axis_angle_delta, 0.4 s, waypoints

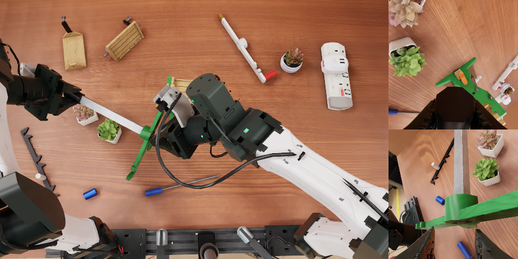R 220 95 211, 4 81 -59, 75 -41 -51, 32. L 328 291 201, 27 -46 -84, 76 -44 48, 24. Camera 27 19 880, 30 0 -95, -3 -100 -1

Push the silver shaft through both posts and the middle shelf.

right position: 0.1 0.2 -0.9; rotation: -0.76 0.64 0.08 1.8; gripper: 3.1
left position: 0.0 0.0 -0.1; rotation: 0.52 0.67 -0.53 0.7; gripper: 0.0
